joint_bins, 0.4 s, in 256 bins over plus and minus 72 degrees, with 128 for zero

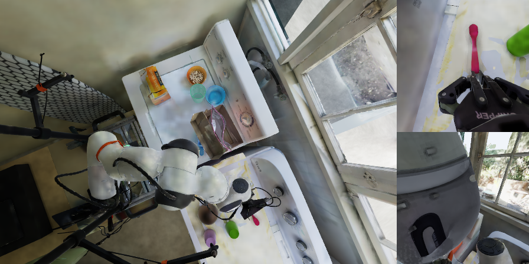R joints -18 51 -28 -109 -39 177 -92, 477 -476 24, 5 -50 -87, -99 -13 2, 15. Camera 358 -79 1171, 3 7 -100, 92 -40 0

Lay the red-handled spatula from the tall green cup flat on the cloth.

128 128 128 128 128 128 128 1
